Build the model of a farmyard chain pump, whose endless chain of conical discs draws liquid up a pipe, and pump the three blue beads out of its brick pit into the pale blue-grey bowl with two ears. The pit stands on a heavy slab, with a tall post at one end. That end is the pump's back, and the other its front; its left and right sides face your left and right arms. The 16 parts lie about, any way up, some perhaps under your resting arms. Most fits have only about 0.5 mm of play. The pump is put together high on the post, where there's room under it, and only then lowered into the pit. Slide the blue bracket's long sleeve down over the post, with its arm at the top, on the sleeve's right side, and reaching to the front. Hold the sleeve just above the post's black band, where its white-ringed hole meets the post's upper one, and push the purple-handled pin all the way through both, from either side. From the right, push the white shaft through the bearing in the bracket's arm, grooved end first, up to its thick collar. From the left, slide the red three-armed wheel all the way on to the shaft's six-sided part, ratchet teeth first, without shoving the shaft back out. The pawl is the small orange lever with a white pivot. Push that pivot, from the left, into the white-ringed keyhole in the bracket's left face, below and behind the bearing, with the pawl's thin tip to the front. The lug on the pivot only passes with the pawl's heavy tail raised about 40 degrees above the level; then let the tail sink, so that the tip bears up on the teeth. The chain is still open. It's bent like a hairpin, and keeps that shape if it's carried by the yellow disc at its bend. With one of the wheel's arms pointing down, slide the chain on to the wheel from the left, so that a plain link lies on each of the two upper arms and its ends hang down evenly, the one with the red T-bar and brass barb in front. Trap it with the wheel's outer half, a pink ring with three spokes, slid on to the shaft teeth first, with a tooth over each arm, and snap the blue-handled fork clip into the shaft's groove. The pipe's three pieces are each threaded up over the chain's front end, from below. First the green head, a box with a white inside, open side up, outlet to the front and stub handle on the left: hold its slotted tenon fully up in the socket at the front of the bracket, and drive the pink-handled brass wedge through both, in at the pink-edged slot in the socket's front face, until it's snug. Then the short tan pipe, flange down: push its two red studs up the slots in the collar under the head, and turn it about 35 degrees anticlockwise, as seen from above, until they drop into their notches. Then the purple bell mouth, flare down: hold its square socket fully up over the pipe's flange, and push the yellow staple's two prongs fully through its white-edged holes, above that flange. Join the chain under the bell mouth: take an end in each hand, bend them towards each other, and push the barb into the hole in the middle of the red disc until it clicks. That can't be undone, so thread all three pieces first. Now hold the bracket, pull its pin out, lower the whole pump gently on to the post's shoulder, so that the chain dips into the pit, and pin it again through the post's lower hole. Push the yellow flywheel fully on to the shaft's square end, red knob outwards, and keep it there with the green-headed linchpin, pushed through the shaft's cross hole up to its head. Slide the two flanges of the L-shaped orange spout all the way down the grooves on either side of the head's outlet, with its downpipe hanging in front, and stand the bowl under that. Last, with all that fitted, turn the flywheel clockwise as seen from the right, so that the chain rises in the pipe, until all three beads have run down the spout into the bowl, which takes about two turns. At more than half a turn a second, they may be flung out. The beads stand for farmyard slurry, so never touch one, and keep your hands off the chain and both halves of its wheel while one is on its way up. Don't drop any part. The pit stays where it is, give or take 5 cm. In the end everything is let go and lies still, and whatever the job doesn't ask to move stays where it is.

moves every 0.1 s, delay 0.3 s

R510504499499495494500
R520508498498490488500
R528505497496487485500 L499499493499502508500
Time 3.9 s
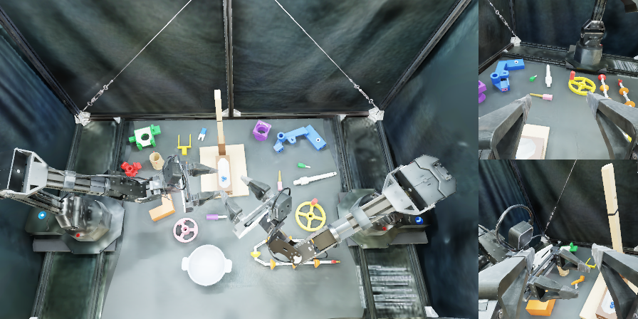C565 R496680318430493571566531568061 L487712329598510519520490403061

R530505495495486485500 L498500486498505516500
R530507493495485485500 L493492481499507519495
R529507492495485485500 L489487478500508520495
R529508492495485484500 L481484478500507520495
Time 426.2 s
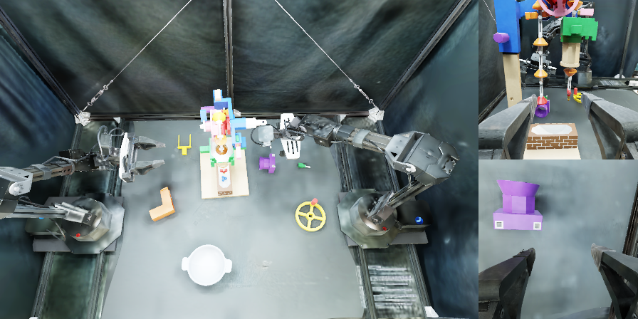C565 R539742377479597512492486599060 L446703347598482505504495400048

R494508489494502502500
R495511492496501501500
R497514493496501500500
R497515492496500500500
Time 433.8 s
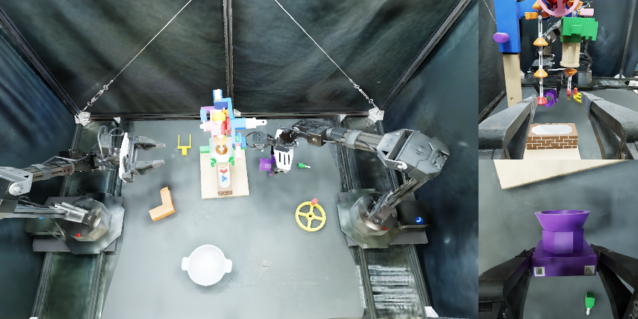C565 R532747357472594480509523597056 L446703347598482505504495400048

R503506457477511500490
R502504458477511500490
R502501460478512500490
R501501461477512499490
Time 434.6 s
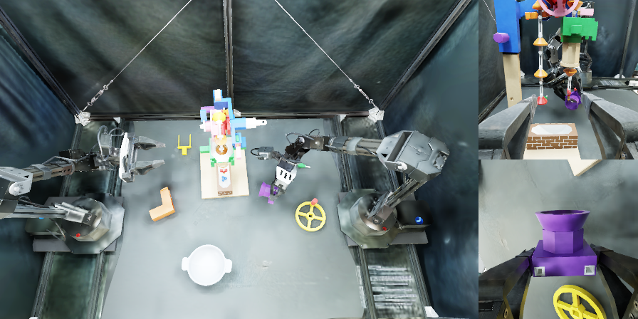C565 R531748330460575447531566569056 L446703347598482505504495400048

R498494475479514498490
R498494480480514498490
R498493483480515498490
R499494488481516497490
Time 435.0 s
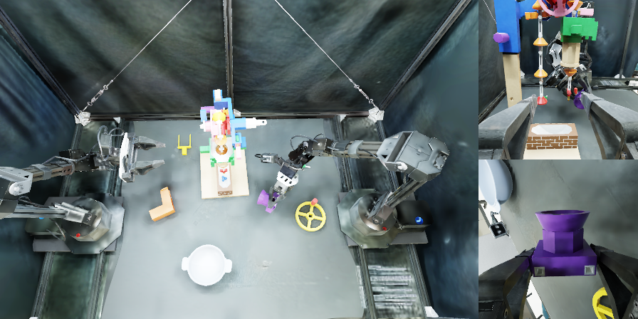C565 R529744321450561438540579546056 L446703347598482505504495400048

R499494491481516496490
R500494495482516496490
R500495498483516495490
R501496501483517495490
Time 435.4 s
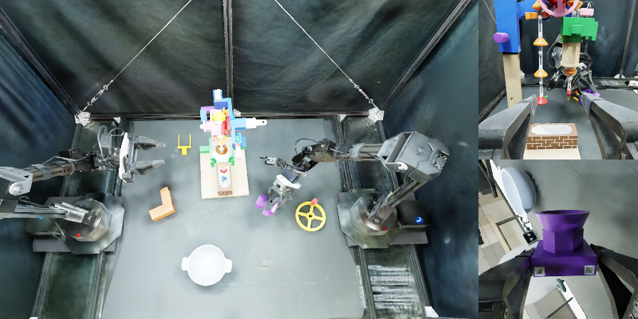C565 R527741317441550437547585523056 L446703347598482505504495400048

R501497503483518494490
R502498504484516494490
R503499506485515494490
R503501505488512495490
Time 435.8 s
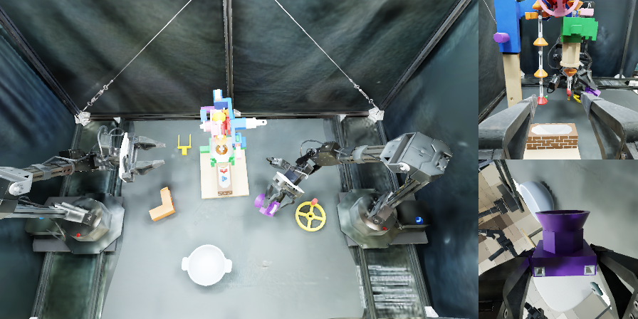C565 R525737315431541440553585496055 L446703347598482505504495400048

R504503503493507497490
R505505500496503498490
R505505500498501498490
R505505499
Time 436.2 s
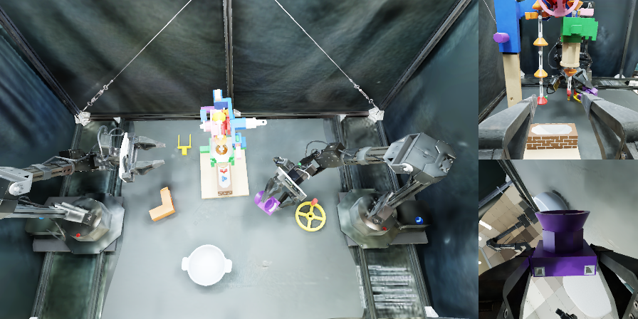C565 R524735318423536447556579473055 L446703347598482505504495400048

R505505499
R505505500
R504504499
R503503498
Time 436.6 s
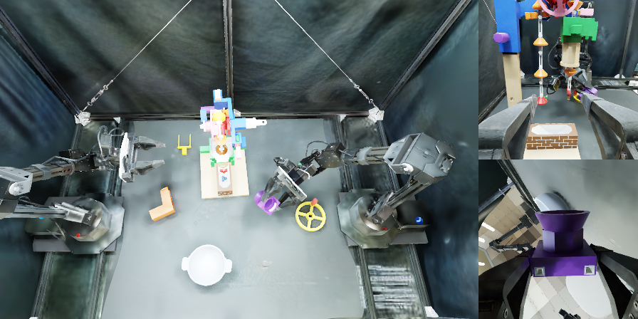C565 R524735318423536448556578471055 L446703347598482505504495400048

R502503498
R501502499
hold
hold
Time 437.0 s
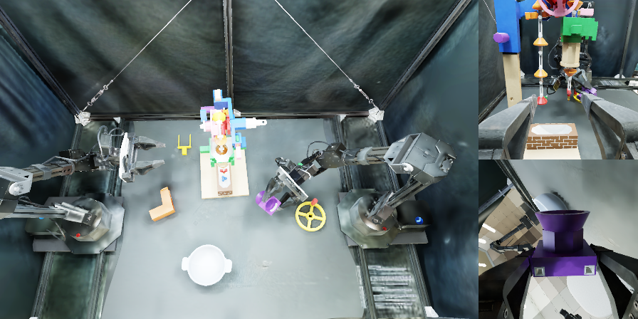C565 R525736318423536448556577470055 L446703347598482505504495400048

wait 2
R500499504495506498490
R500497508489512495490
R500496512486516493490
R500495513485516493490
R500495514486516494490
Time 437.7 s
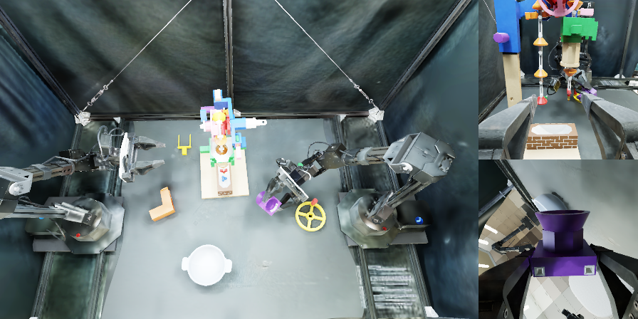C565 R525736318422536448557576468055 L446703347598482505504495400048

R500495515486516494490
R501495514485516494490
R501495514485516494490
R502496514485516494490
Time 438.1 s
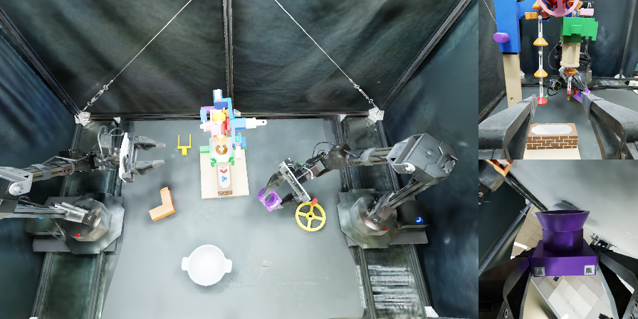C565 R525735323416535458554560442055 L446703347598482505504495400048

R503496514484516495490
R502496514484516496490
R502496515484516496490
R500496516484516496490
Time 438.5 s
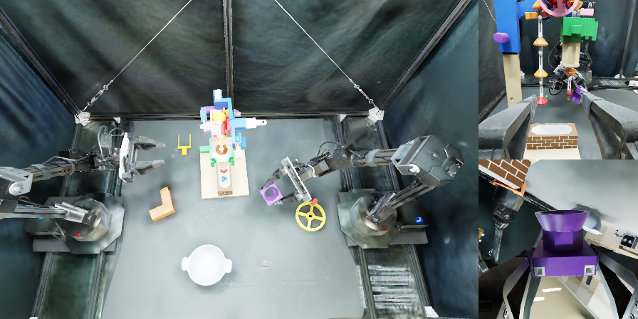C565 R525734328412536468546543422055 L446703347598482505504495400048

R499496516484516496490
R493496518484516498490
R488495520484517499490
R477495521486514501490
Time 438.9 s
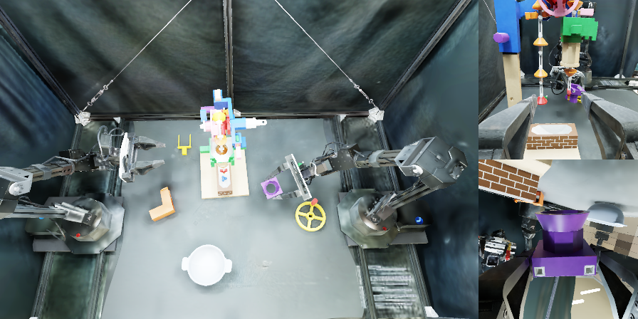C565 R525734333409536479531523408055 L446703347598482505504495400048

R466494519490511503490
R462493516493508503490
R459494511495506504490
R457496507497504504490
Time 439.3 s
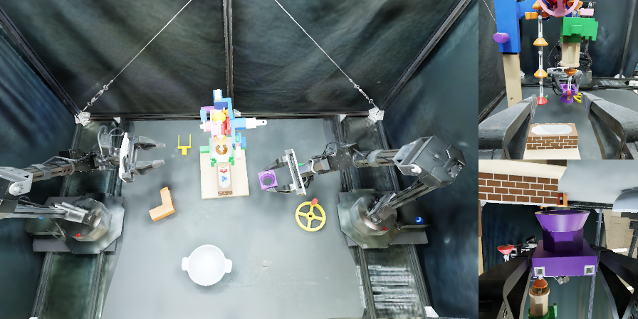C565 R522733340407535489514507401055 L446703347598482505504495400048

R454496505499503505490
R467496502500502504490
R469496499500501503490
R468497499500501503490
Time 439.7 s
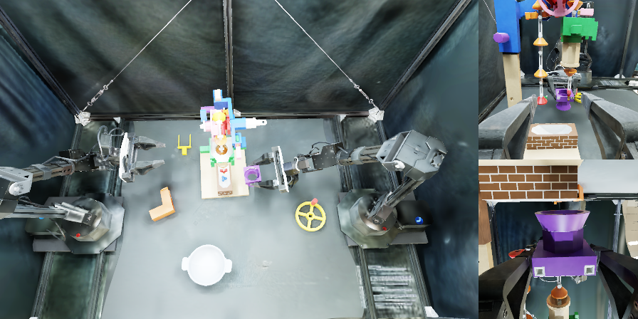C565 R507733344405531496505501400055 L446703347598482505504495400048

R467497496500501503490
R471497495500501503490
R476497497
R481495497
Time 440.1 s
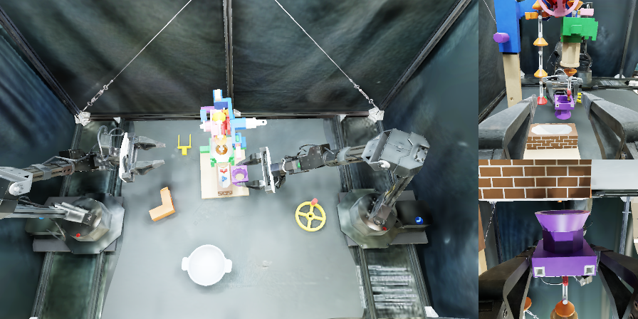C565 R497733345404529498503501400055 L446703347598482505504495400048

R481488496499500503490
R479481495
R484483494
R490487495
